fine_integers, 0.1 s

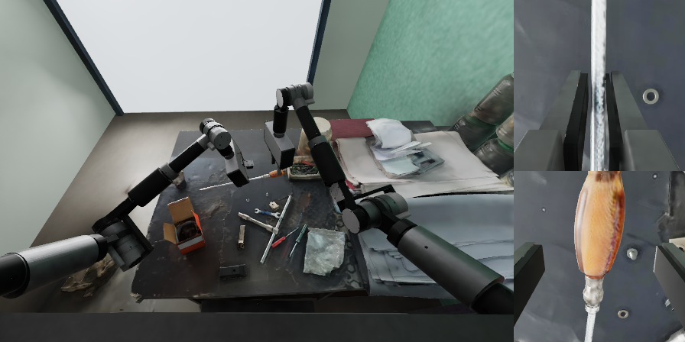R 649 -68 132, 0 -1 -100, -94 -33 1, 47. L 623 41 86, 7 -33 -94, -97 -23 0, 6. Base. Head 0 51. Camera 146 1 742, 62 0 -78, 0 -100 0
64879,-6849,13242,25552,-18107,81,4685,62293,4149,8552,22735,-17993,3909,644,0,0,0,-2,8985

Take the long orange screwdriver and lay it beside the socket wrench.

62608,-7400,14132,26374,-17134,-79,4582,62857,4009,8029,23096,-17529,3982,0,3,-2,5,-1,8965
